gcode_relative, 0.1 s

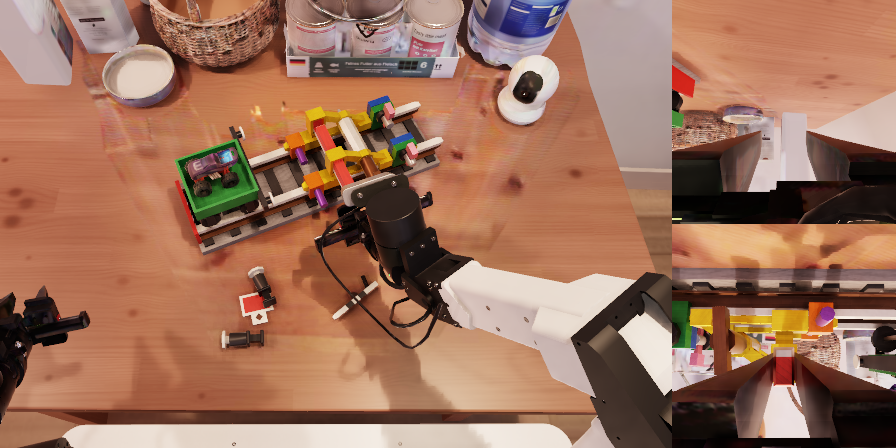R 393 -41 89, 79 35 -51, -41 91 -2, 14. L 206 349 150, 79 20 -58, -25 97 0, 34. Camera 3 -4 784, 45 -2 -90, 2 -100 3

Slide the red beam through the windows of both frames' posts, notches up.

T1 G91 G1 X4.8 Y2.4 Z-0.1 A0.0 B0.0 C0.0 S0.0
T2 G91 G1 X0.0 Y0.0 Z0.0 A0.0 B0.0 C0.0 S34.0
